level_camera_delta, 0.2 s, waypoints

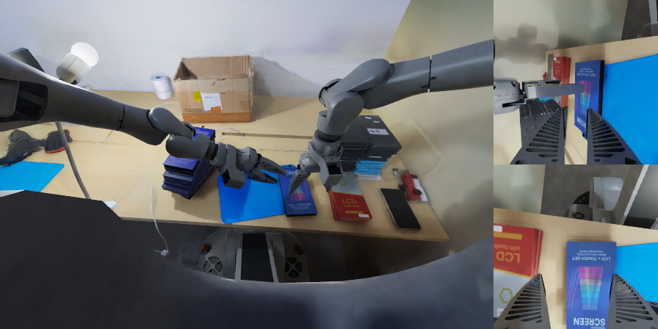R 212 562 399, 2 100 0, -100 2 -7, 119. L 106 526 431, 84 53 7, -53 84 -4, 40. Base. Head 0 47. Camera 623, 0 73 68, 100 0 0

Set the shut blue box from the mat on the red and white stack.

R492503499500500500501 L499501501500502500501 B500500500 E500499
